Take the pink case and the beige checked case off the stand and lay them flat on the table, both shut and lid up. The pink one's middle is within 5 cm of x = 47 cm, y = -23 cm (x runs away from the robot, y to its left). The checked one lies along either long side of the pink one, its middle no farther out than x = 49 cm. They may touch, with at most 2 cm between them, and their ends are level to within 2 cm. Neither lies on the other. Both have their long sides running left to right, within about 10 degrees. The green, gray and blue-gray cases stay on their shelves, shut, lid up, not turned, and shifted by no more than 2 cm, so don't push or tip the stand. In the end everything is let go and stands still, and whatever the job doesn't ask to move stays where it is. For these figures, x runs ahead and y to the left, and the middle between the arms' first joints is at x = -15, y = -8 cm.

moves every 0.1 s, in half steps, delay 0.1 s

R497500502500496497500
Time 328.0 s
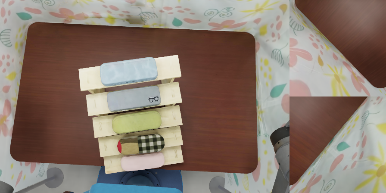C580 R591623294502596528579481559068 L399624300500596527565521427068

R485500510501486494500
R475498520502470489500
R464498525501456484500
R453500530502448479500
R442502533503438476500
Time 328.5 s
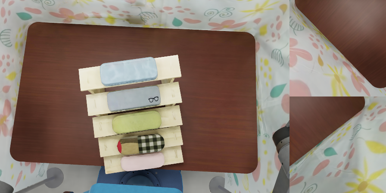C580 R582621301505594533546469583068 L399624300500596527565521427068

R431506534501428473500
R421512531501422470500
R418518523501420470500
R411526516498418470500
R409534505497416468500
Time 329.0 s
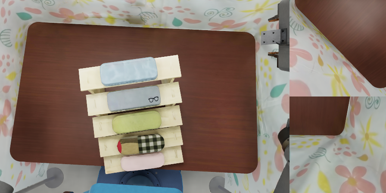C580 R563624308506592538473465590068 L399624300500596527565521427068

R410538497497418471500
R417542490495422472500
R424544482494428475500
R431546478494436477500
R444544476493444480500
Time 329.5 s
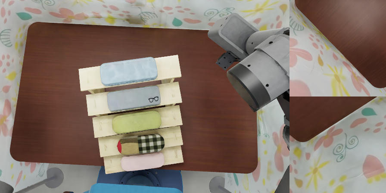C580 R541635305503593538413484546068 L399624300500596527565521427068

R454538476494454485500
R467528481496468491500
R482518488497482495500
R493508493498494497500
R496504498
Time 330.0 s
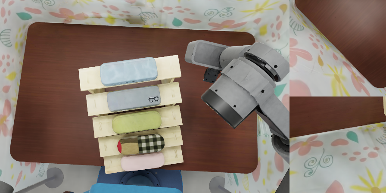C580 R534641302501593536403493521068 L399624300500596527565521427068

R496504498
R498504497
R499504498
R496504498
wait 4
R498506490496492498500 L509508491497508502460
R493514480493484497500 L519514485493516505460
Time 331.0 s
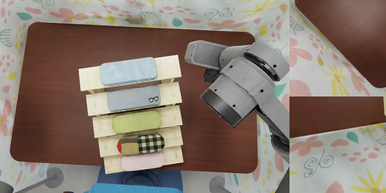C580 R534641301501594534402494519068 L399624300500596527564521426042

R488526465488472496500 L532524473490528510460
R487532453484460494500 L542534463486538512468
R483544437478448493500 L556546451482550513494
R478554423475438493500 L566554441480558514500
R475560415475432493500 L571560434482564513500
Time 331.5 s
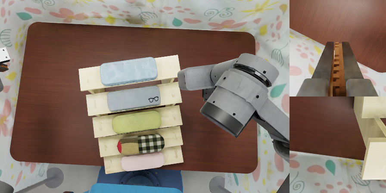C580 R529652285496599517403500475068 L412634288497599513526514404000

R476564410474426494500 L573564430482568510500
R475566408474424494500 L574566428485570506500
R475566408477424494500 L573566427488570504500
R476564410482422498500 L572568428490568500500
R477564411486422500500 L570568429492566496500
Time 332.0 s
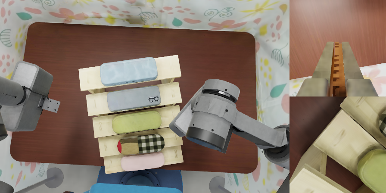C580 R522670260499600492447493416068 L433653268497600502459501409000

R481560428494428499500 L570570429493566493500
R484556443501434502500 L568572430493566493500
R489544464510446503500 L568574433495566489500
R493534483515458504500 L569576435495566486500
R497524495514472502500 L559578444495560486500
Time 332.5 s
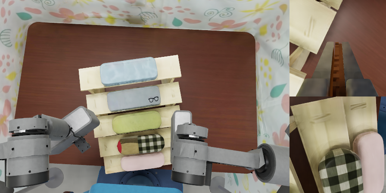C580 R518685246503600497504497400068 L453675248507600495410505458000

R497514500511484502500 L553580453495554486500
R500506500506492501500 L540570470498540490500
L525562483500530493500
L516544491499520496500
L509530496499510498500
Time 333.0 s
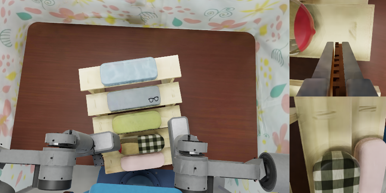C580 R518686246502600500510500400068 L461691242513599490401511487000

L504516499
L502504499
hold
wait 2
L500512500
L502524499500500497500
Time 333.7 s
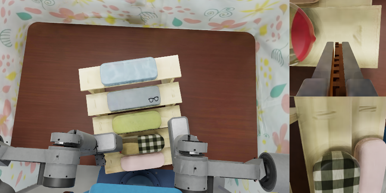C580 R518686246502600500510500400068 L462693242513599490401511489000

L502522499
L504520499
L506524498
L506526498500500497500
L504518499
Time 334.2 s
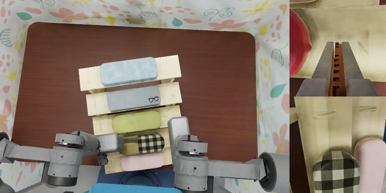C580 R518686246502600500510500400068 L463700241515598490402513489000

L510514500
L518516502500500497500
L517514500
L518506502
L524502503
